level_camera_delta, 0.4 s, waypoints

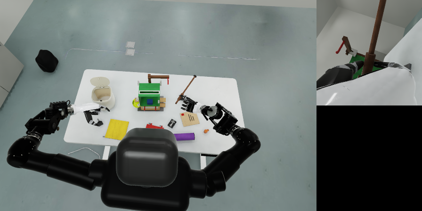R 139 1000 596, -72 -19 67, 7 94 34, 16, tips -25 136 200, -33 172 214, -39 127 163, -60 130 156, -82 134 150. L -320 942 416, 66 58 -48, 52 10 85, 91, tips 26 92 187, 23 213 189, 37 127 148, 58 132 141, 79 136 135. Camera 1099, -1 88 47, 100 1 0

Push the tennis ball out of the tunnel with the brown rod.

R479481497477523540484t500500500i500500500
